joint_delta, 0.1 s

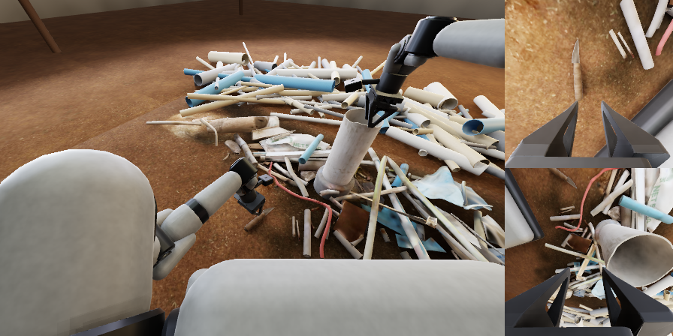R joints -83 40 -71 -61 10 27 -84, 573 -297 447, -7 6 -100, 96 -28 -8, 50. L joints -14 20 -38 -100 -4 80 -39, 450 48 131, -1 -27 -96, -72 -67 20, 37. Torso joints 41. Base. Camera 63 62 762, 69 0 -72, 0 -100 1

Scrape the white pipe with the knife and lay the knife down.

R461567452387549541522501 L497524499431515548501501 B500500500
